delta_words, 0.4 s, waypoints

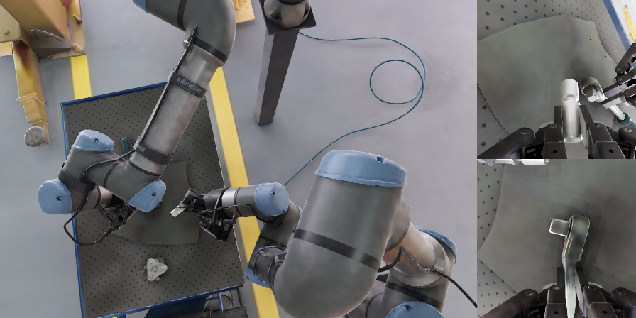R -279 973 137, 37 91 18, -66 39 -63, 13. L -151 942 86, -77 64 0, -58 -70 41, 18. Camera 995, 0 97 23, 100 0 0

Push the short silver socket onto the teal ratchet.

R down 1 tipaway 0 close 13 L right 2 up 19 away 55 tipaway 22 cw 2 tipleft 5 close 18
